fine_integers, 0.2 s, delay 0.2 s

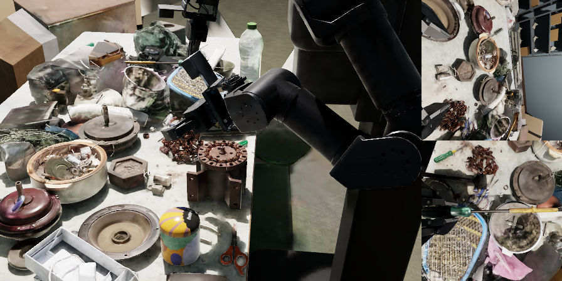R 340 -309 202, 17 5 -98, 30 -96 0, 22. L 323 146 216, 76 -36 -54, -40 -91 5, 107. Camera 150 1083 741, 8 -86 -51, -100 -9 0
34048,-30895,20178,-30655,-4640,-2765,2228,32259,14561,21605,25130,-4927,13633,10660

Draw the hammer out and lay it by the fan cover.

34057,-30920,20192,-30654,-4649,-2770,0,28061,11159,20022,25592,-5027,12400,10660
